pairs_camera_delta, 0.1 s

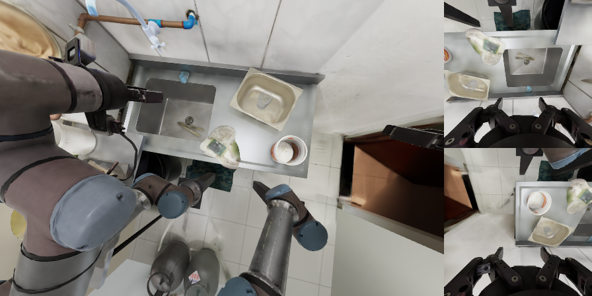R 455 -42 308, 15 -39 91, -98 -16 9, 88. L -230 -169 386, 12 -37 92, -98 -20 5, 88. Camera 773, -7 -11 -99

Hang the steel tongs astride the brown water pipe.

L: position x=+12 y=-46 z=+57 rotation rx=-3.6 ry=-4.9 rz=+10.9
